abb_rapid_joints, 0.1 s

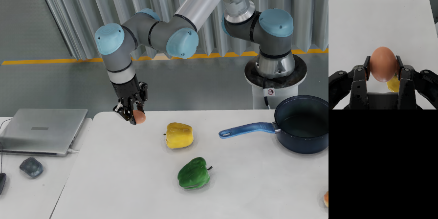R joints 90 -109 -89 -73 90 84, 608 -132 121, 0 -1 -100, -100 -10 0, 41. Camera 1058 591 904, -45 -58 -68, -65 73 -19
MoveAbsJ [90.1,-108.5,-89.0,-72.6,89.8,84.5], vmax, fine, tool0;
g_MoveTo 41.3;

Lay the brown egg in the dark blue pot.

MoveAbsJ [98.3,-104.5,-92.7,-73.1,89.8,92.7], vmax, fine, tool0;
g_MoveTo 1.2;
